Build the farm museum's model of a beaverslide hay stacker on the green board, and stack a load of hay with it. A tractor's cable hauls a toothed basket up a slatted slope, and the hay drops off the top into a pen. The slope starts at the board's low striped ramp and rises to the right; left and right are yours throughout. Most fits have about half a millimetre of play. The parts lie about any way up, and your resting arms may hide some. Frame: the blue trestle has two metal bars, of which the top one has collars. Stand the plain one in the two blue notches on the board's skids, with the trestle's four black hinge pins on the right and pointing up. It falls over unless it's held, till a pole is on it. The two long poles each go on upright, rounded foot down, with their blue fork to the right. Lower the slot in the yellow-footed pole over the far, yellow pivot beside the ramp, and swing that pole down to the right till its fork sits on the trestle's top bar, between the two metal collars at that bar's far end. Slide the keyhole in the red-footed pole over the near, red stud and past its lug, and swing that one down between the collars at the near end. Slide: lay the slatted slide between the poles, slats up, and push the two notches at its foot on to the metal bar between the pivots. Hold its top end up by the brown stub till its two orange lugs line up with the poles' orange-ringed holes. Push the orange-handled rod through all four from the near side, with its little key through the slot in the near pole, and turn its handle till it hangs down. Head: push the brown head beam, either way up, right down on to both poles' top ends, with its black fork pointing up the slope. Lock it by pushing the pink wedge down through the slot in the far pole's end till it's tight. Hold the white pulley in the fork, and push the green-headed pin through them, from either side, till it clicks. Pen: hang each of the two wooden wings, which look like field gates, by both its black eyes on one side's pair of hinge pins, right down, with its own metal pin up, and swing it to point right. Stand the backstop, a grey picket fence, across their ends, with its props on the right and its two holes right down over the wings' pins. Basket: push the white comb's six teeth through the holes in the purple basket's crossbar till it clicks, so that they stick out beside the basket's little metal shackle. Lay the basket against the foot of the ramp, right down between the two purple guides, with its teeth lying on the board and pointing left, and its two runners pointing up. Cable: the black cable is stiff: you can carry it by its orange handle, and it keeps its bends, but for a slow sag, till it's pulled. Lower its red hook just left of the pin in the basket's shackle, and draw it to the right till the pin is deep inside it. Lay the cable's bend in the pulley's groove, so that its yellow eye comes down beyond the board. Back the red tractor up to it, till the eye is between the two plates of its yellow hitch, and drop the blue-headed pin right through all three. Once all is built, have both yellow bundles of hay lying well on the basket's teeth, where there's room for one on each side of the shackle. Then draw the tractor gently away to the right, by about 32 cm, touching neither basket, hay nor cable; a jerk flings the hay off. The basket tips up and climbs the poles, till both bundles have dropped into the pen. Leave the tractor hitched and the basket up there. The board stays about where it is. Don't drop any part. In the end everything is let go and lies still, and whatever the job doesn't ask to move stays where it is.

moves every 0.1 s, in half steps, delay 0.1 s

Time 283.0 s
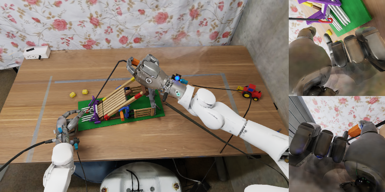C556 R494636387472508596574565516029e611633284 L424703367560538570424556533022e429668217

R502514500
R504514500
R506510500
R508510501
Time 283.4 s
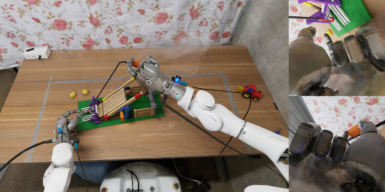C556 R494639387473508596574565515029e611634283 L424703367560538570424556533022e429668217

R510506503
R514508505
R510506503
R506504502
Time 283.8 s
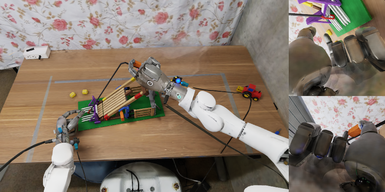C556 R496640387473508596574565515029e611634283 L424703367560538570424556533022e429668217

hold
R504500502
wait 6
R504496500
R508494501
R510492501502500502490
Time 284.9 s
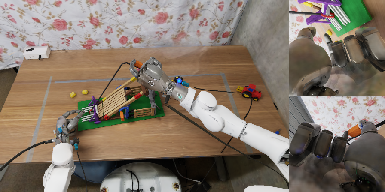C556 R497640388473509596574565515029e611634283 L424703367560538570424556533022e429668217

R508492501
R510498503
R510498503498500502490
R512502503498500504490
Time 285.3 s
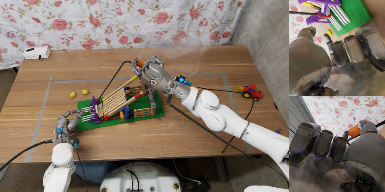C556 R499639388473508596573566515029e612633282 L424703367560538570424556533022e429668217

R512508501
R512512501500500504490
R512512503
R510514503498500504490
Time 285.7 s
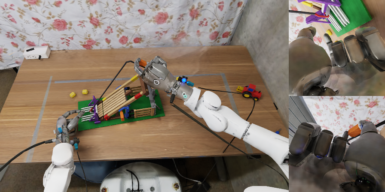C556 R501640388472507596572568516029e612634281 L424703367560538570424556533022e429668217

R508512501498500506490
R504508500
R500506500
R496502498
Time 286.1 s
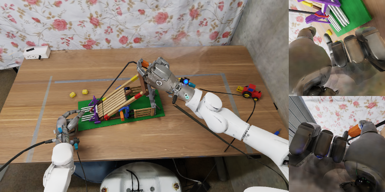C556 R503641389472507596570570515029e612634281 L424703367560538570424556533022e429668217

R496502498
R496502498
hold
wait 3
R514514501500502506490
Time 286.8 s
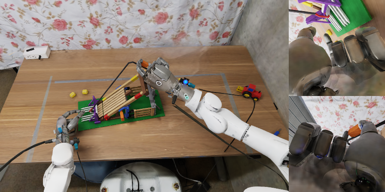C556 R503642389472507596570570515029e612635280 L424703367560538570424556533022e429668217

R530530502499502512490
R538546502497502514490
R538548504497502512490
R534546506497500512490
